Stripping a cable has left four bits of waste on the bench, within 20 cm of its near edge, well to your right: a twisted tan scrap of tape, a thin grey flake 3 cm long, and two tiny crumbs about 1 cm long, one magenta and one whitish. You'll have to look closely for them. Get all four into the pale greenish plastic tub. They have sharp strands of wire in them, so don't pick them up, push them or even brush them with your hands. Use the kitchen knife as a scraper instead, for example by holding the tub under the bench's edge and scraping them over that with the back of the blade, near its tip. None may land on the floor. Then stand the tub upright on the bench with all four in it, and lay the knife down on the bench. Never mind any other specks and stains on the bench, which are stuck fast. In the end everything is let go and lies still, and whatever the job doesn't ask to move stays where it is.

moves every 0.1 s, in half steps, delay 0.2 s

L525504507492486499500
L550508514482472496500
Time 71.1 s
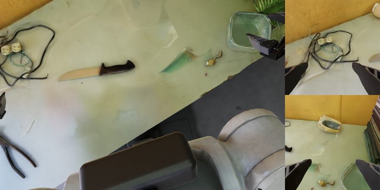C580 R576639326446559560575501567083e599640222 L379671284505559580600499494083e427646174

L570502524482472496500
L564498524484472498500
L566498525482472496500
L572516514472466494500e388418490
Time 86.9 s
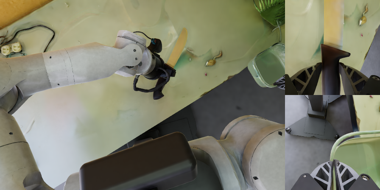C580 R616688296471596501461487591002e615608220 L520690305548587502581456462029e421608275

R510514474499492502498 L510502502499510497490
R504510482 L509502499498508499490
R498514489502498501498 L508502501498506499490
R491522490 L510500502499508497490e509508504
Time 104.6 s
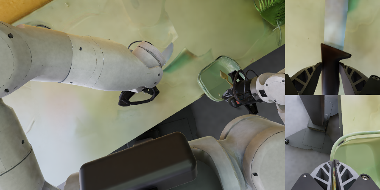C580 R570689285471596498453488587002e610613212 L494686296497600507577506436029e445565278

R483504523e524492545 L486518516506498507490
R486504520 L486518514507498505490
R491502514 L490512509e493516506
R491502514 L495514507504498501490e493520506
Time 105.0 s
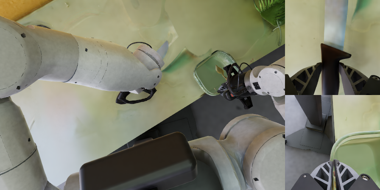C580 R567690290471596498453488587002e613613219 L492689299494599510577511438029e447566279

R488502515 L497516507
R487502519e515492535 L495518509
R489502517e515490533 L495516507501498503490
R494504511 L498514506
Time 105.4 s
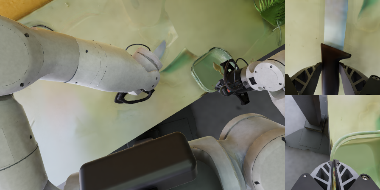C580 R564690293471596498453488587002e615614224 L490693300492599513578514439029e446570280

R492502510 L500514506504500501490
R491502512 L497512507
R491502512 L496510505e490518505
R492502510 L498510506e488520504
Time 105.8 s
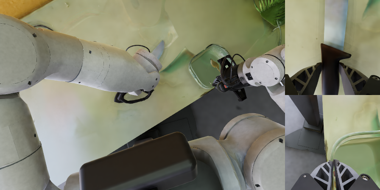C580 R563690296471596497453488587002e617613229 L489696301490599514578516439029e447572281

R493500508 L499508504502498501490
R495500507e508490520 L500506506
R495502507e508488520 L500508506
R498502506 L499508504
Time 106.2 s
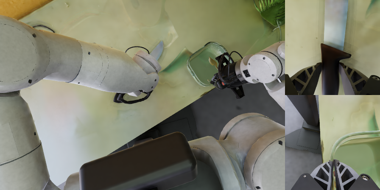C580 R561690298471596498453488587002e618613233 L488698301490598514578517439029e446575282

R498502506 L499506504
R498502506 L500504504
R496500505 L500504504
R496500505 L500506504502498501490e492514504
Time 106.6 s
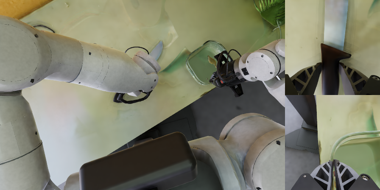C580 R561691299471596497452488587002e619612235 L488699301490598514578517439029e446576282

R497502503 L500506504e492516504
R499504502 L501504503
R499504502 L500504504
R499504502 L500504504
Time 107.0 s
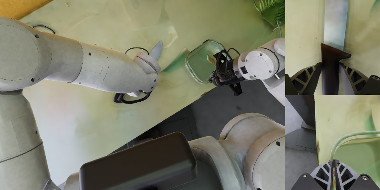C580 R560691300471596497453488587002e619612237 L488700301489598515578518440029e445578283

R499504502 L500504504
R499506502 L499506504
R499506502 L500506504
R499504502 L501506503
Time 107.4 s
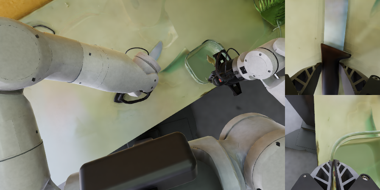C580 R560691300471596497453488587002e619612237 L488701302489598515578518440029e445578283

hold
hold
hold
hold
